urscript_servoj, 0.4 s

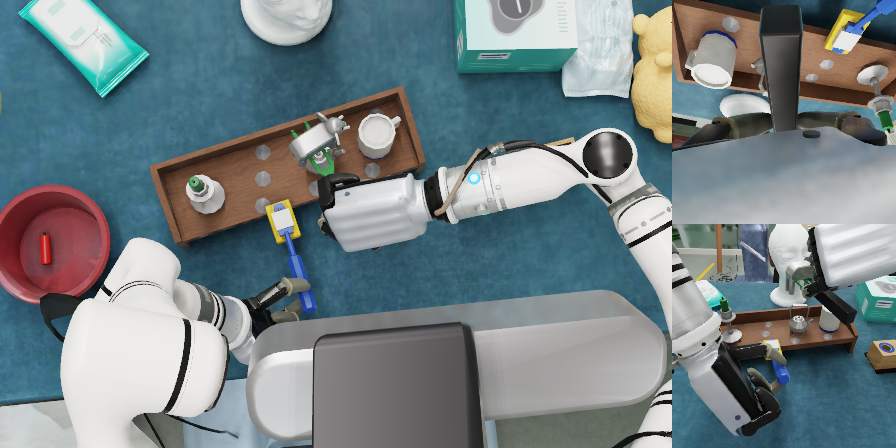R joints 39 -91 76 -69 138 71 37, 385 -48 219, 53 25 -81, -43 90 0, 17, tips -6 79 129, -6 121 135, -13 89 82, -31 89 77, -50 95 73. L joints -126 -86 52 -102 105 53 -245, 278 14 135, 51 -81 -29, -45 4 -89, 17, tips -6 73 128, -5 116 135, 6 83 82, 24 84 76, 43 90 74. Camera 210 -16 1111, 15 -2 -99, -12 -99 0
servoj([0.6889, -1.5846, 1.3231, -1.1966, 2.4027, 1.2378, 0.6485]) # right
rq_move(212) # right
set_thumb([-0.006, 0.079, 0.129]) # right
set_index([-0.006, 0.121, 0.135]) # right
set_middle([-0.013, 0.089, 0.082]) # right
set_ring([-0.031, 0.089, 0.077]) # right
set_little([-0.050, 0.095, 0.073]) # right
servoj([-2.2053, -1.5001, 0.9023, -1.7733, 1.8267, 0.9190, -4.2772]) # left
rq_move(210) # left
set_thumb([-0.006, 0.073, 0.128]) # left
set_index([-0.005, 0.116, 0.135]) # left
set_middle([0.006, 0.083, 0.082]) # left
set_ring([0.024, 0.084, 0.076]) # left
set_little([0.043, 0.090, 0.074]) # left

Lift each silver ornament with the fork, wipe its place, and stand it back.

servoj([0.6854, -1.5760, 1.3265, -1.1985, 2.4058, 1.2404, 0.6524]) # right
rq_move(255) # right
set_thumb([-0.006, 0.078, 0.129]) # right
servoj([-2.2007, -1.5060, 0.9054, -1.7546, 1.8433, 0.9303, -4.2936]) # left
rq_move(255) # left
